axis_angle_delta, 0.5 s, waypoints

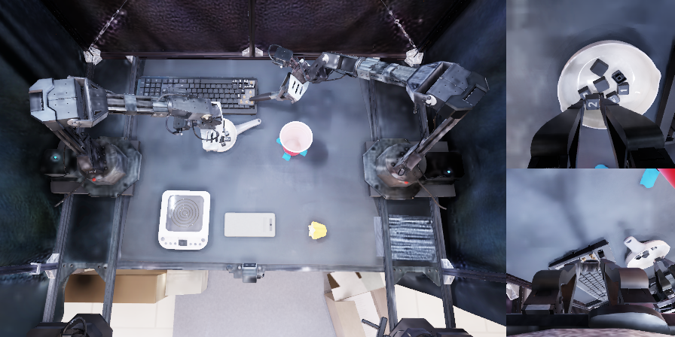R 231 -90 94, -3 57 -82, -90 34 27, 23. L 96 109 53, 1 -2 -100, 100 -2 1, 14. Camera -254 -15 1004, 25 1 -97, 1 -100 -1

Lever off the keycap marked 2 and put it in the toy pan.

right position: 0.0 0.0 0.0; gripper: 0.0
left position: -0.5 0.6 -2.0; rotation: 0.94 0.31 0.12 1.5; gripper: 0.0
